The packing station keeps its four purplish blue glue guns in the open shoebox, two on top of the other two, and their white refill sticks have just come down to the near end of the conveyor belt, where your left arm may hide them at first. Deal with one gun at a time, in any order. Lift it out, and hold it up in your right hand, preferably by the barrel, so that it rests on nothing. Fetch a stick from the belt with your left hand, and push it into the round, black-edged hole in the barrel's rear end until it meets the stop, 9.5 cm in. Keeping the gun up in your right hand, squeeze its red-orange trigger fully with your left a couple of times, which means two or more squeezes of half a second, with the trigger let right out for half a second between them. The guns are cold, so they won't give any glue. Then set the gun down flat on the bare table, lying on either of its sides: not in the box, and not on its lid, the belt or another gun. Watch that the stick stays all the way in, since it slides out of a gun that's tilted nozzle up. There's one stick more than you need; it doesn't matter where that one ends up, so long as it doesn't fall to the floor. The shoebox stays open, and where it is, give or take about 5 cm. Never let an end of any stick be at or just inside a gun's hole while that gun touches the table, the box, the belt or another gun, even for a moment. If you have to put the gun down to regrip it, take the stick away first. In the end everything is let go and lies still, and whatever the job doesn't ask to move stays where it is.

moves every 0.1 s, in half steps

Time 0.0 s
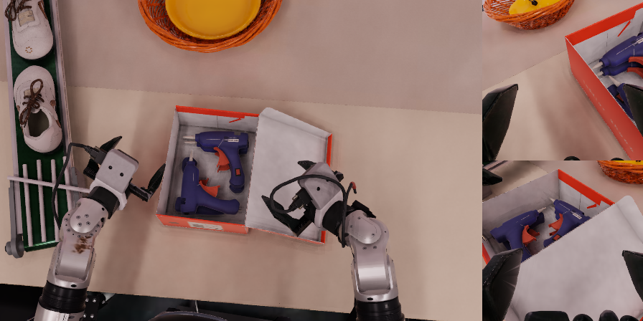C571 R518714319435543562571507570082e551700246 L460720331539541582584520450082e433705251

R492502501495492491460 L501500496494504513500
R486504502492486483460 L503500492488508528500
R482508500487482476473 L502498486481512539500
R482514498484482474492 L502500484479512541500
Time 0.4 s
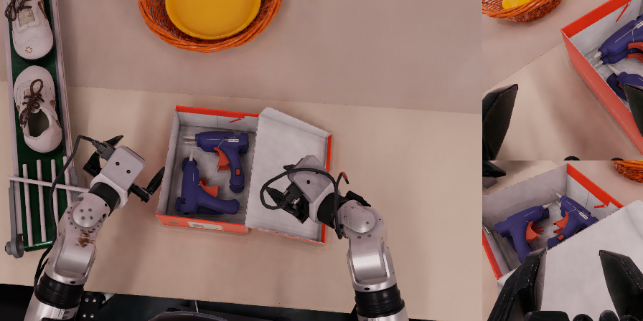C571 R514714319434551555565503576043e552698250 L460719330535553577578529444082e430702255

R481512496482480474500 L498502482477512539500
R481514496484480474500 L495504480477512539500
R481512494484482472500 L489502479477510539500
R479512495484482472500 L487502479477510539500
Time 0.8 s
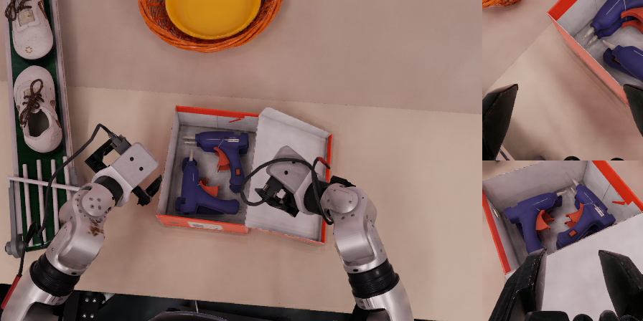C571 R509714319436565542555500584042e552692258 L459718327527569567564539434082e427694262

R481510494484482472500 L483502480477510539500
R483512494486482472500 L481502480477512539500
R483510492486484472500 L477504479475512538500
R481510492486484472500 L475504479475510538500
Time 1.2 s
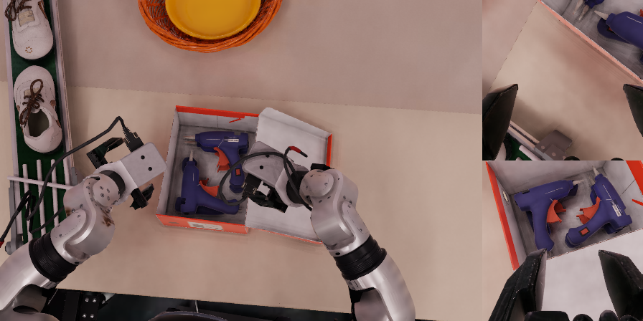C571 R505715318443577529543498590042e549686265 L457717324515582556548543424082e425684269

R481508492488484473500 L471504480475510538460
R483510492488482471500 L467506480475510538460
R485510490488484471500 L463506481475512538460
R483510490488484471500 L463506481475512538468
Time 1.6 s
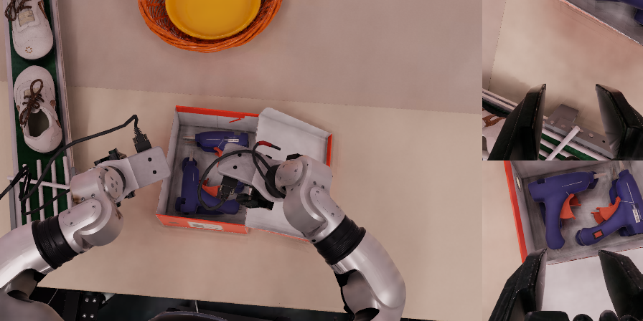C571 R500716316454587517531498595042e545680271 L453717321501590543531540414031e425674274

R487512490490484471500 L461504483475512538480
R489512489492484471500 L460504485475512538492
R493514491492486471500 L450506488477512537500
R493516493492486471500 L444508489477514537500
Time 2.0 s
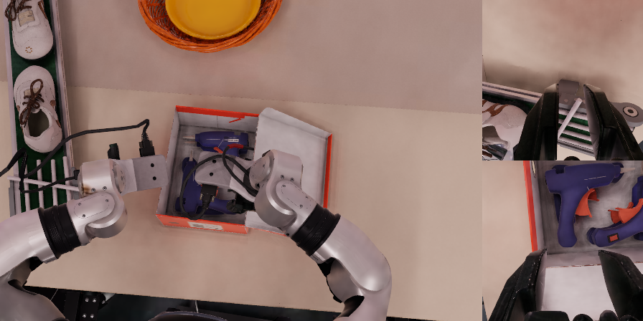C571 R497718313467594507520500598042e539676276 L447717317485594529513531406017e426667277

R499518496492486469500 L442508491479516537500
R504520499492484469500 L445508495478518535500
R507534505495492476500 L451508498482516533500
R509542507498498486500 L460506501486514528500
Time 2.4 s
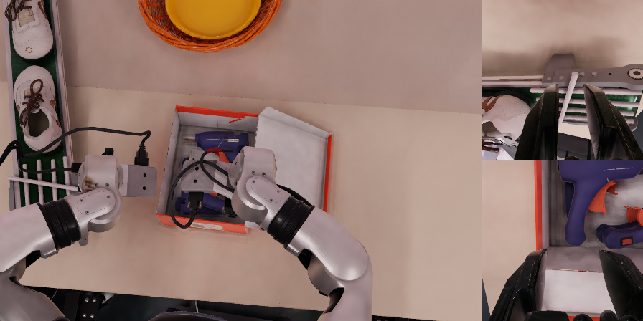C571 R496723311481598499511503599042e532674278 L439719315469593519496519402017e427663278

R509540509501502492500 L470502504489512524500
R508522511503502494500 L483498508494506515500
R505518509503502496500 L487496510498504512500
R505518509503502496500 L491496511499504510500
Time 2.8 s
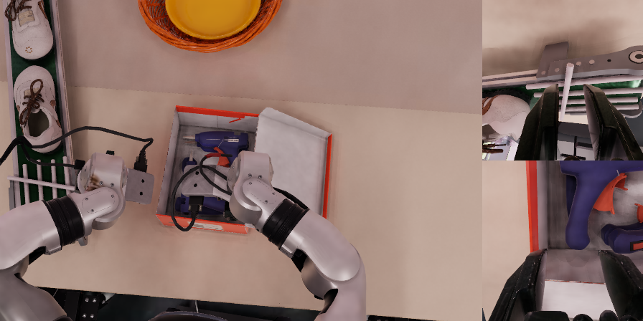C571 R496729311484599498511503599042e530677277 L436721314461591515488511401017e428663279

R505518507 L491496511499506510500
R505516509 L493496511499504508500
R505514509503502496500 L493494511499504508500e511486509
R503514508 L494494513501504508500e513484508
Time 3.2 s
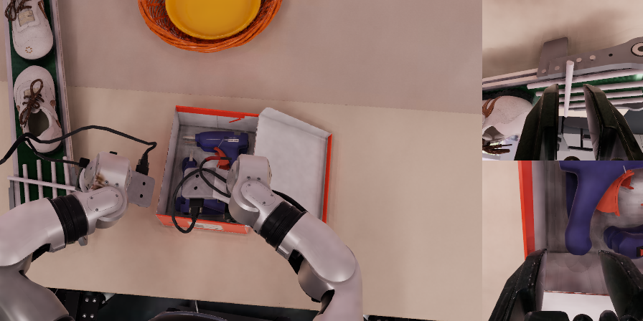C571 R496732311485599499511503599042e529678277 L435721315457589515482508402017e430663280

R505514507503502496500 L493498507499502508500
R507510507 L493502505
R505504507 L495496509
R503498508 L497492510
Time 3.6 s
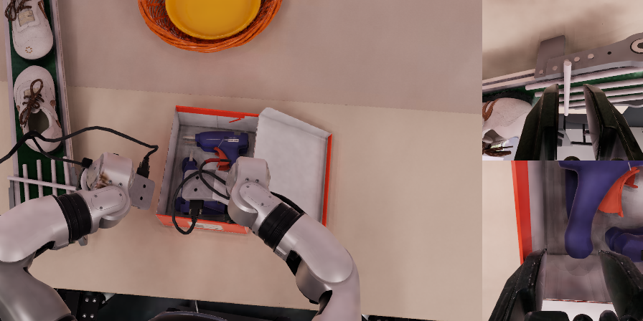C571 R496734311486599499511503599042e529679277 L434722314454588513481505402017e431662281

R503498508 L497492510
R505498507 L497490510
R505498507 L499492508
R503496506 L501494506
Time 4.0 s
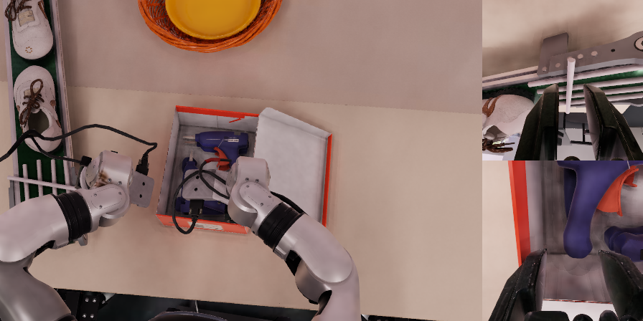C571 R497734312486599499511502599042e529679277 L434721315454588514482506402017e431661281

R503496504 L501498504
R501498504
hold
hold
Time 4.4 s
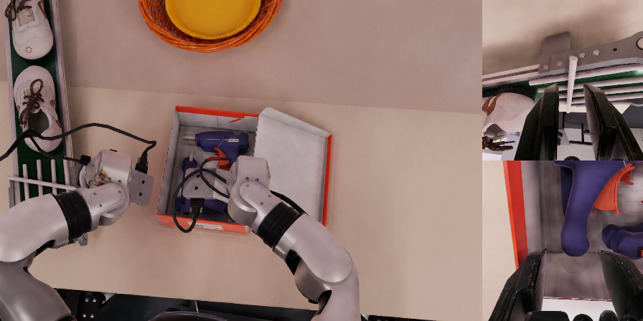C571 R497734312487599500512502599042e529679277 L434721316454588514482507402017e431661281

hold
hold
R507496491
R514494482
R517494474
